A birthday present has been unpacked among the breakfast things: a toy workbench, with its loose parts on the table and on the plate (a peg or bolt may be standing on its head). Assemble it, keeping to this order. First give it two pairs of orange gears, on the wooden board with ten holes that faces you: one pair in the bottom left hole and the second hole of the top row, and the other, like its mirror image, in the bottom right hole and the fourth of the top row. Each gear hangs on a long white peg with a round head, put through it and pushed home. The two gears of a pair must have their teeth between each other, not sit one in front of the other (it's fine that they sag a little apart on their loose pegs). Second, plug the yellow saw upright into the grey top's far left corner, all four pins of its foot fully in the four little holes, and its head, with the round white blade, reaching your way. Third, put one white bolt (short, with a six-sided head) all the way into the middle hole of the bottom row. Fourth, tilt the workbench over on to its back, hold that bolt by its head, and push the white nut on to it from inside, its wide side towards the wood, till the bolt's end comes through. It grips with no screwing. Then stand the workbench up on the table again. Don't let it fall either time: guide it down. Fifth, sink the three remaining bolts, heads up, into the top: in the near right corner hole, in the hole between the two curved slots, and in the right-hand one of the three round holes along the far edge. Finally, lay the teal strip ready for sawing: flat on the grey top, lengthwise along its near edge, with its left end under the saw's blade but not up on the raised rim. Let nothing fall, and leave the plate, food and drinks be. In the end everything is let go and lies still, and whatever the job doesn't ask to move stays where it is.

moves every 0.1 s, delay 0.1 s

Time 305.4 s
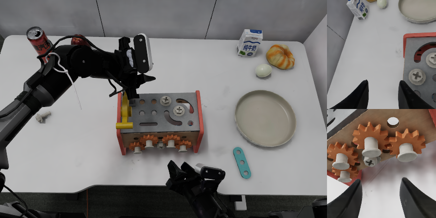C566 R510683289460547579580560505039 L494644339562570535518531407033

L463490518509496502500
L473490514507497501500
L472494513506496502500
L468498513504496502500
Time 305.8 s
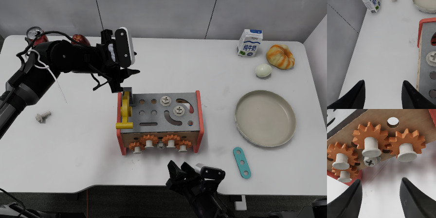C566 R510683289460547579580560505039 L484642344559569542520537409037

L461501514504495503500
L471500511504496502500
L472504508502496502500
L468507508501495503500
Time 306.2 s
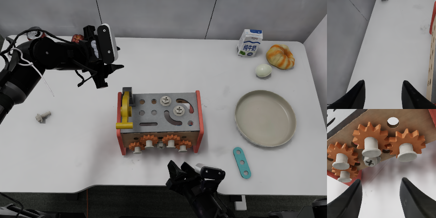C566 R510683289460547579580560505039 L473644348555570546523540412037

L461510510500494503500
L471506507500496502500
L472509505499496502500
L470513503498496502500
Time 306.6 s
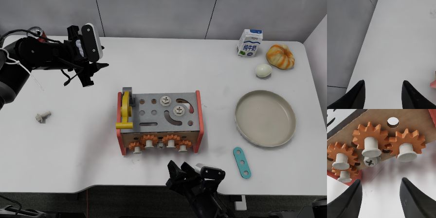C566 R510683289460547579580560505039 L462647352550571549527541413037

L464517502496495503500
L474512501497496502500
L474514499496496501500
L471519498495496501500
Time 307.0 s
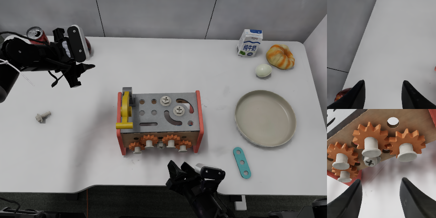C566 R510683289460547579580560505039 L452652353545574550532539414037

L465523498494495501500
L475517499495496501500
L476519497494496500500
L473522495493495500500
